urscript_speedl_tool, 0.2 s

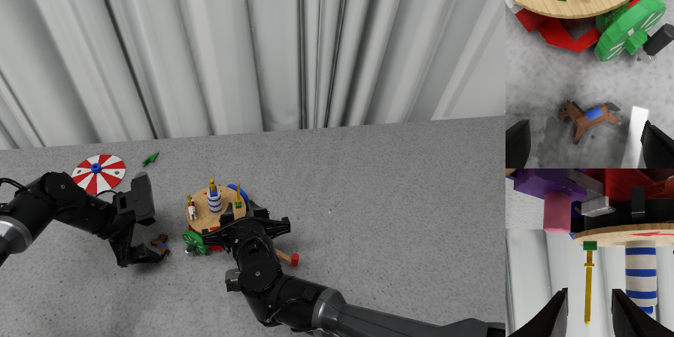R -21 543 381, -15 39 91, -99 1 -17, 30. L -198 612 361, 47 86 18, 29 4 -96, 75. Camera 654, 0 75 66, 100 0 0

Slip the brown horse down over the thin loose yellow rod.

speedl(in_tool([0.000, 0.000, 0.000, 0.00, 0.00, 0.00]), a=5) # right
rq_move(179) # right
speedl(in_tool([0.000, 0.010, 0.058, -0.14, -0.02, 0.00]), a=5) # left
rq_move(63) # left
